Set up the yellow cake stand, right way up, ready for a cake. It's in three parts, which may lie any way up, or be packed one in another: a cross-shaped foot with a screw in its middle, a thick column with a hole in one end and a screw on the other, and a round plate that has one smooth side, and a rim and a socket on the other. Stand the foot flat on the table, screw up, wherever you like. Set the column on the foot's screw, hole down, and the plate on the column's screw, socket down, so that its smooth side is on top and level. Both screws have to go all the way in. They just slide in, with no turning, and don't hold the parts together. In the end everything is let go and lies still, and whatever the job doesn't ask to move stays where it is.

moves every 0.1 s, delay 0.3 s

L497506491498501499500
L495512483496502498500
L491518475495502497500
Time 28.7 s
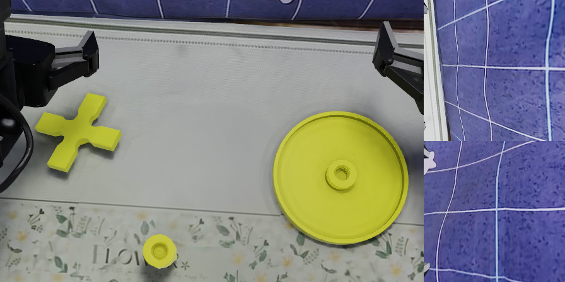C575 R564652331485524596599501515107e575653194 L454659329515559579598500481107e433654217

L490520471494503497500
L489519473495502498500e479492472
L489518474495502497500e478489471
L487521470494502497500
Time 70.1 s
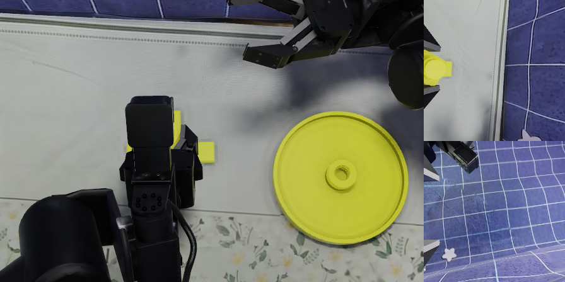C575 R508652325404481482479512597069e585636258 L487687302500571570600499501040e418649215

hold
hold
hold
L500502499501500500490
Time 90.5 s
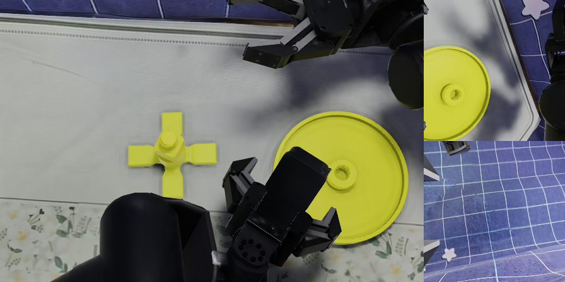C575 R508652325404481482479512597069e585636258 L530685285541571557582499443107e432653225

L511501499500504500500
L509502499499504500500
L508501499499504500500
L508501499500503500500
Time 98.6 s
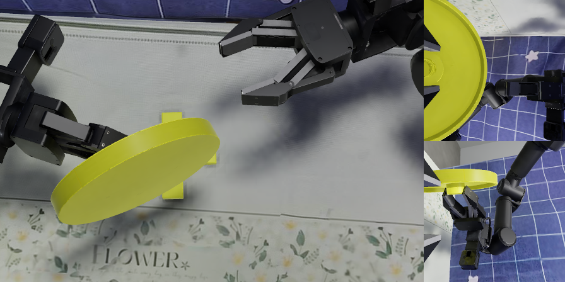C575 R507652309407506464465512593058e599630256 L481658287595499469502400508041e403627246

R499500489501496496500 L497501500
R499499491501497497500
R499499491500497497500 L499498501
R500500492501498497500 L499498501e495490505
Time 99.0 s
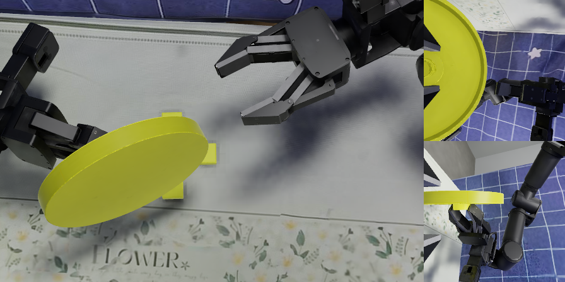C575 R507652303410515458460512591058e603628255 L478659287595494469499401514041e402624249

R499500492501498498500 L499498501e495488506
R499500493500498498500 L498501500
R499500495
R500500498
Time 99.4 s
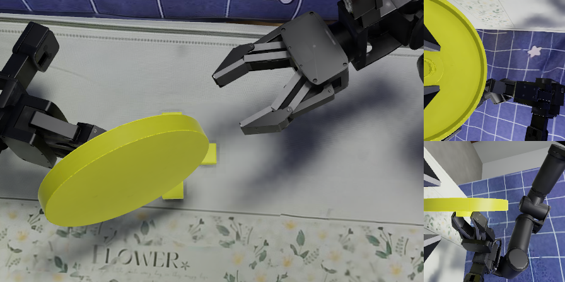C575 R506652300413520456457513590058e604626256 L478659287595494469498401514041e401622249

hold
hold
hold
hold
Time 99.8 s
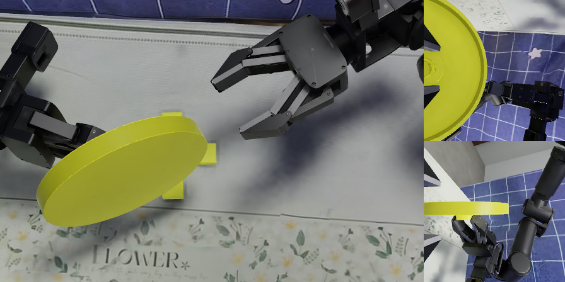C575 R506652299413521455456513589058e605626256 L478659287595494468499401514041e401621250

hold
hold
hold
R492501495
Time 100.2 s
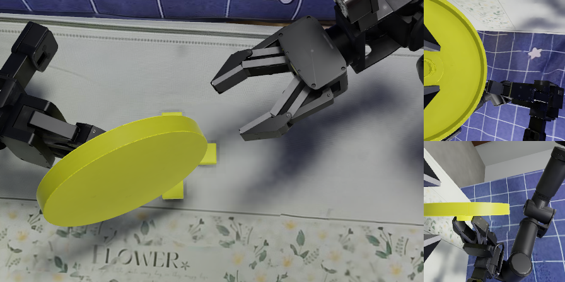C575 R506652298414521454456513589058e605626256 L478659287595494469499401514041e400621250

R485503490
R488503490
R489503491
R488503492
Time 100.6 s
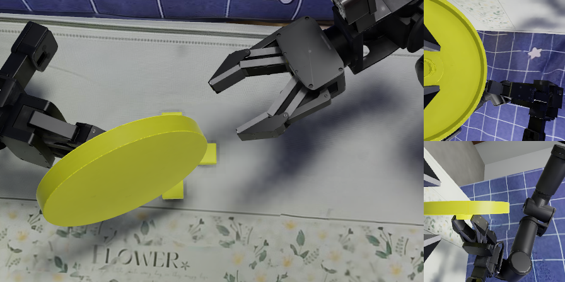C575 R505652298413521455457513589058e605626256 L478659287595494469499401514041e400621250

R487502490
R489502492
R493502494
R494502495
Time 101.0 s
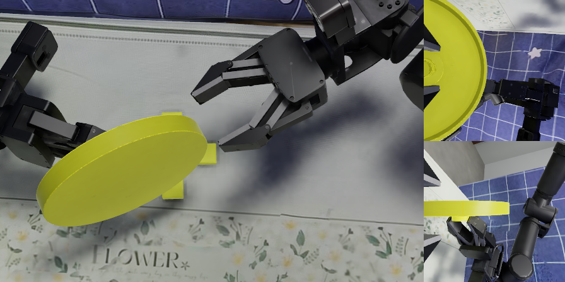C575 R500653295413521455457513589058e604627256 L478659287595494469499401514041e400621250

R493502495
R491501494
R492501493
R493501494
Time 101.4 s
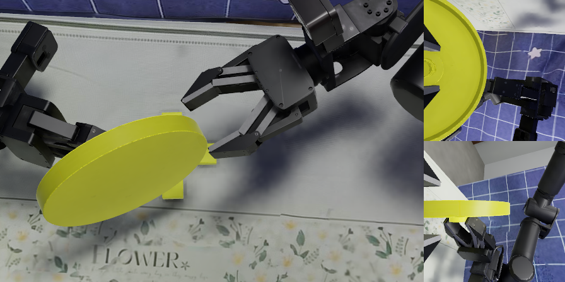C575 R498654294413521455457513589058e603628256 L478659287595494469499401514041e400621250

R496501496500499500460
R498501497500499500460
R498501498500499500460
R498500498500499500473
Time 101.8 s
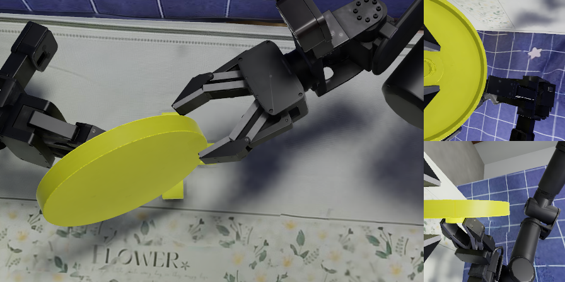C575 R495654292413521455457513589052e602628256 L478659287595494469499401514041e400621250

R498500499500500500480
R499500499500500500480
R499500499500500501480
hold
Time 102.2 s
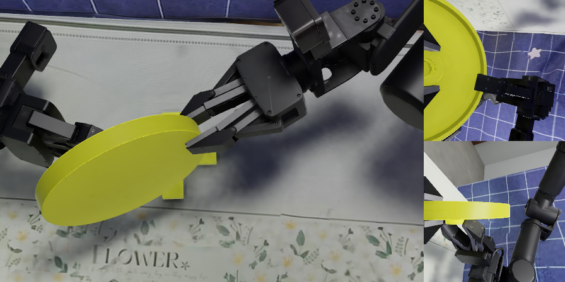C575 R495655292414521454456513589021e601629256 L477659287595495469499401514041e400621250

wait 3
L501500500500500500530
L501500500500500500530
L501500500500501500526
L500501499500501500509
hold
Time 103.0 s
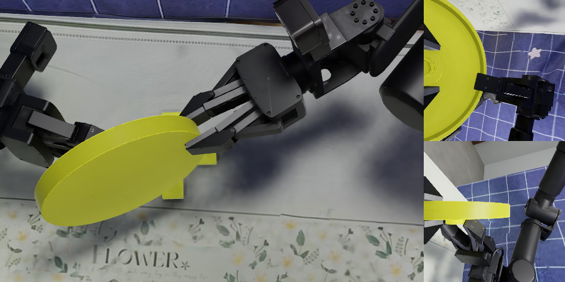C575 R495655292413521454456513589021e601629256 L477659287595494469499401514052e400621250

L499502499
L499502500
hold
hold
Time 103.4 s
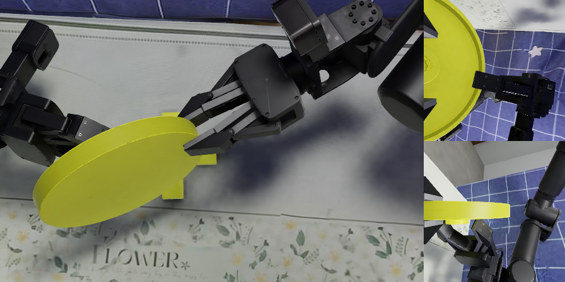C575 R495655292413520454456513589021e601629256 L478658287595494468498401514070e401621251

hold
L488501504
L476502507
R502502501495501499490 L468507506
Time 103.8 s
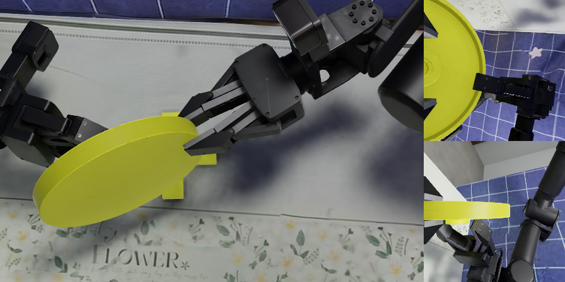C575 R495655292413520454456513589021e601629256 L478659287595494468498401514070e400621251

R503504502489503498490 L466512503
R503506502489504497490 L469513501
R503505502489505497490 L477519493
R503505502489505498490 L482526486e496499495
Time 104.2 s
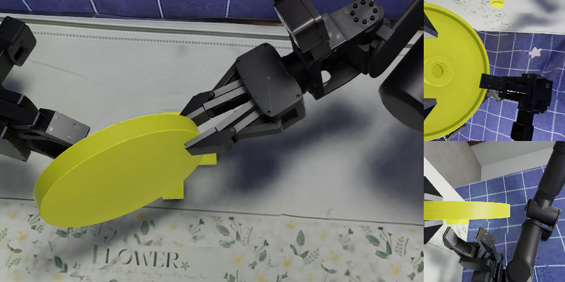C575 R495655292413518454457518589021e601629255 L468661289594493468497401514070e400619252

R503505502489504498490 L484531480e497503494
R502504501493502498490 L489520487
R502504502493503498490 L490519488
R502504502490504498490 L488524485
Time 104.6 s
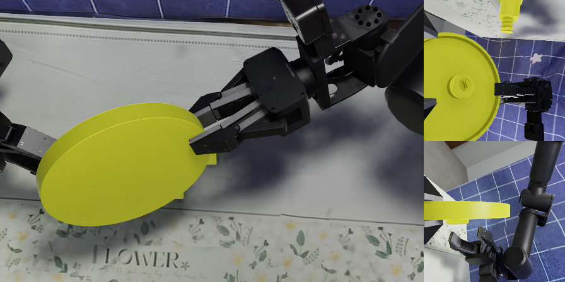C575 R496657293411513457463534587021e602629254 L459669286594493468497401513070e399618251

R503506502489505498490 L487530480
R504507503486506497490 L489526483
R505508503483506497490 L490522485
R506508503483506497490 L495513491
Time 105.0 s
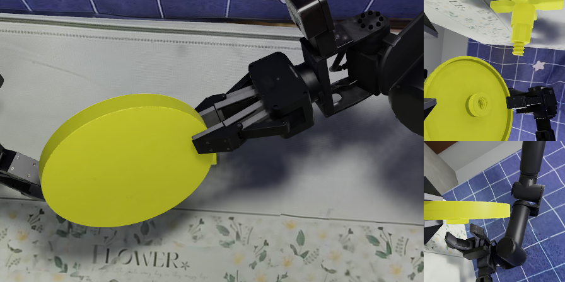C575 R497658293409509460468545583021e602630253 L454678281595494468498401513070e399620249

R506508503483506497490 L499505496
R505508503483507496490
R505509503483507496490 Le498495503
R506508502483506497490e499507492 Le498495504
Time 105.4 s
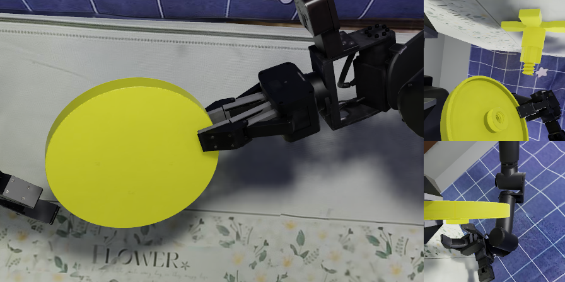C575 R499660295406503467477565572021e603631252 L451685277595494468498401514070e400623248

R506509503483506497490e498507492 L498501499
R503507503482507498490
R503507502482506497490
R504508502483506497490
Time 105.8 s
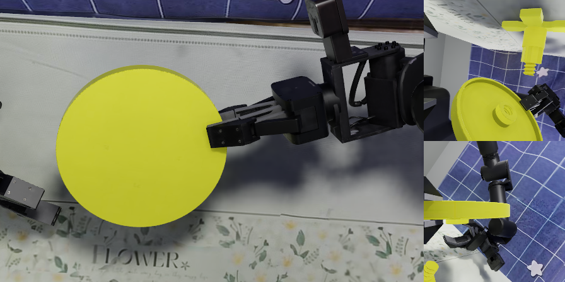C575 R502664296403500476486582555021e604632249 L451685277594494468498401514070e401623248

R504507503483506497490
R504508502482506497490
R504507502483506497490
R504509502483506497490
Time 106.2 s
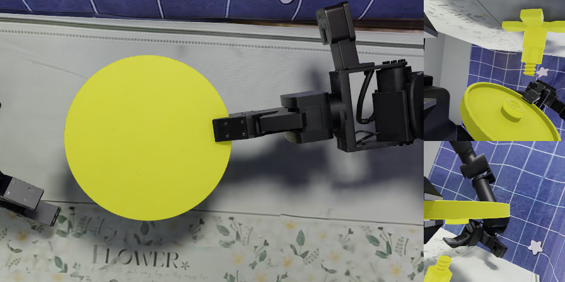C575 R504666298401498486494594533021e604634247 L451685276595494468498401514070e400623248

R504511501483506498490 Le499495504
R502508500490503499490 Le499495504
R500507498496501500490
R499506499
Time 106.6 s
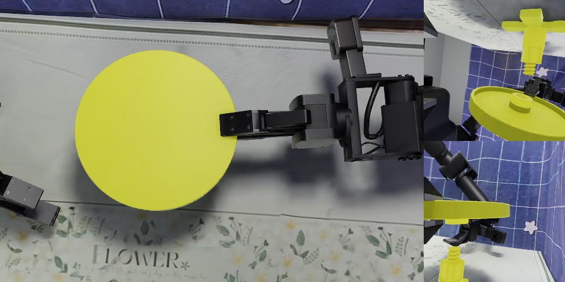C575 R506670299400500497499600509021e604635244 L451685277595493468498401514070e400622249

R499507499498500500490
R498508498
R498507498
R498506498499500500490
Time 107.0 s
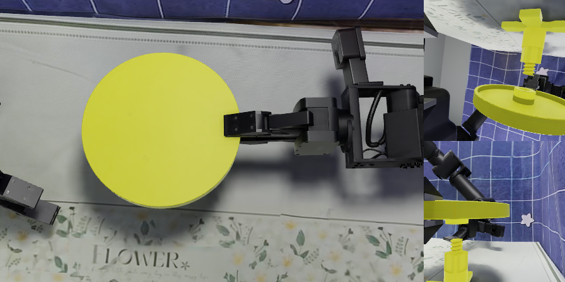C575 R507673300400500500500600502021e603636244 L451685277595494468498401514070e400621250

R498504499
R498502498
R498500498
R498500498
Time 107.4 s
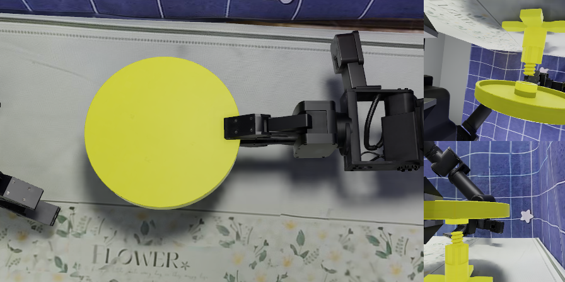C575 R507676300400500500500600501021e602637244 L451685276595494468498401514070e400621250

R498500498
R498500499
hold
hold
hold
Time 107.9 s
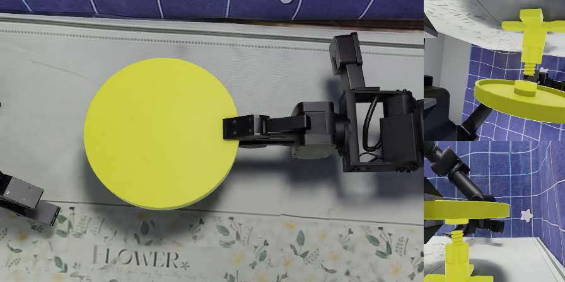C575 R507676299400500500500600500021e602637244 L451685277595494468498401514070e400621250

hold
R502502501
R503505501
R503505502
R502505501
R501506501
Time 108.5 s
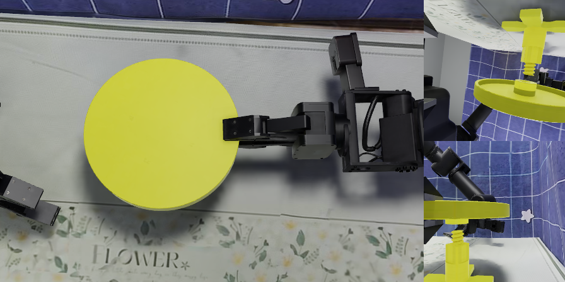C575 R507677300400500500500600500021e602637244 L451685277595494468498401514070e400621250

R500505501
hold
hold
hold
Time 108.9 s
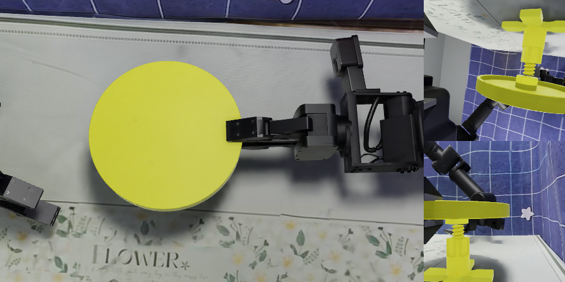C575 R508679300400500499500600500021e601637245 L451685277595494468498401514070e400621250

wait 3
R500501500
R500503500
R500504500
R500505500
R500504500
R500504500
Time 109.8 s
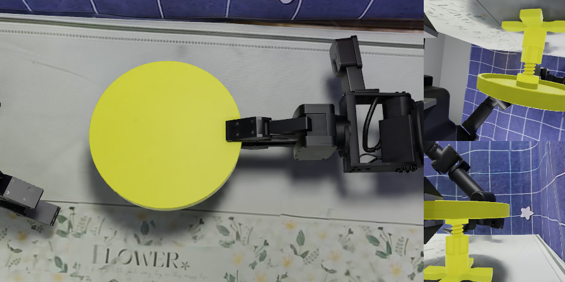C575 R508680300400500500500600500021e601637245 L451685277595494468498401514070e400621250

R500502500
hold
hold
hold
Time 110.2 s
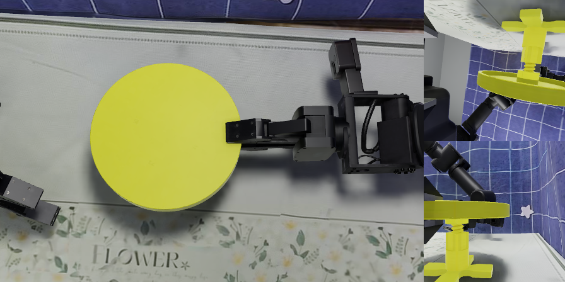C575 R508681300400500500500600500021e600637245 L451685277595494468498401514070e400621250

R500504500
R500507500
R500507500
R500507500500500501490
R500507500
R499508500
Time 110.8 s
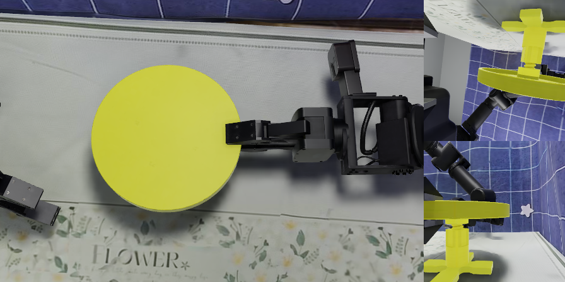C575 R508683300400500500500600500021e599638246 L451685277595494468498401514070e400621250

R500504500
hold
hold
hold
